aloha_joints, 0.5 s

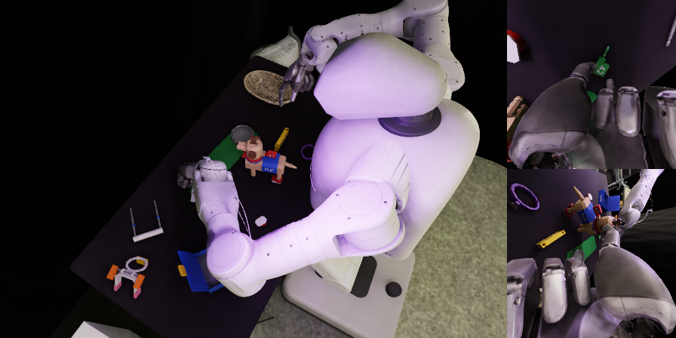R joints 106 -73 -26 105 -16 21 -40, 365 -205 190, -38 77 -51, -48 31 82, 89, tips -62 -44 200, -63 -153 199, -26 -77 96, -5 -81 91, 14 -87 80. L joints 68 -45 3 85 -129 23 -17, 516 211 41, 14 29 -95, 97 -22 8, 38, tips -44 72 198, -43 118 197, -22 72 103, -2 75 100, 16 82 87. Camera 62 534 1045, 27 -43 -86, -85 -53 0
[1.179, -0.788, 0.046, 1.488, -2.252, 0.410, -0.303, 0.40, -0.044, 0.072, 0.198, -0.043, 0.118, 0.197, -0.022, 0.072, 0.103, -0.002, 0.075, 0.100, 0.016, 0.082, 0.087, 1.852, -1.269, -0.445, 1.839, -0.280, 0.366, -0.689, 0.94, -0.062, -0.044, 0.200, -0.063, -0.153, 0.199, -0.026, -0.077, 0.096, -0.005, -0.081, 0.091, 0.014, -0.087, 0.080]

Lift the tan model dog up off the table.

[1.206, -0.797, 0.028, 1.512, -2.229, 0.421, -0.317, 0.43, -0.044, 0.073, 0.198, -0.043, 0.117, 0.197, -0.022, 0.072, 0.103, -0.002, 0.075, 0.100, 0.016, 0.082, 0.087, 1.671, -1.189, -0.498, 1.848, 0.132, 0.152, -0.589, 0.93, -0.062, -0.044, 0.200, -0.063, -0.153, 0.199, -0.026, -0.077, 0.096, -0.005, -0.081, 0.091, 0.014, -0.087, 0.080]
